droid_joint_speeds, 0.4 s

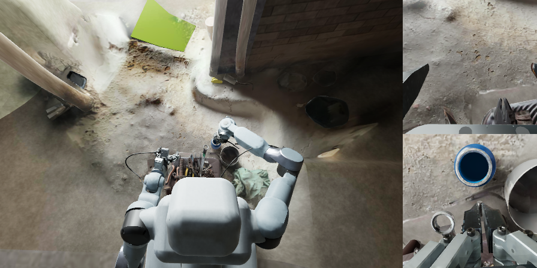R joints -9 62 -52 75 144 -20 63, 481 -82 159, 3 11 -99, -33 -94 -12, 5. L joints 93 -75 -28 -115 -10 30 1, 411 214 231, 79 -11 -60, -15 -99 -1, 101. Camera 27 7 1533, 35 1 -94, 4 -100 0

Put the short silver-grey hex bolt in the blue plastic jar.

[-0.01, 0.12, -0.01, -0.28, -0.08, -0.11, -0.15, 1.00, 0.00, 0.00, 0.00, 0.00, 0.00, 0.00, 0.00, 0.00]
